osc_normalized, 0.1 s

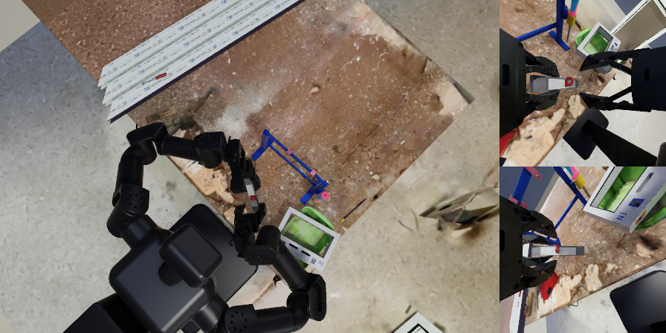R 323 -3 167, 50 31 -81, -75 61 -23, 59. L 362 44 146, -12 -48 -87, -75 62 -23, 33. Camera 247 -63 1492, 13 13 -98, 72 -69 0

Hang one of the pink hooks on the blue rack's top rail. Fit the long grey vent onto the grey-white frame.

[0.038, 0.020, -0.062, 0.004, 0.001, 0.001, -0.07, 0.000, 0.000, 0.000, 0.000, 0.000, 0.000, 1.00]
